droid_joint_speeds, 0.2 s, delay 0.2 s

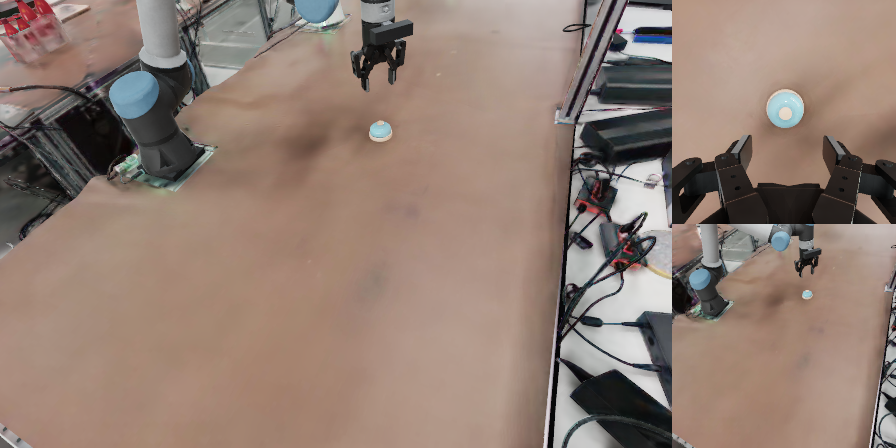R joints -163 -71 97 -116 -90 60, 524 298 160, -1 0 -100, -68 -73 1, 62. Camera 849 -543 636, -35 57 -74, 90 42 -11

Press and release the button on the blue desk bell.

[0.00, 0.01, 0.00, 0.00, 0.00, 0.00, 0.00]
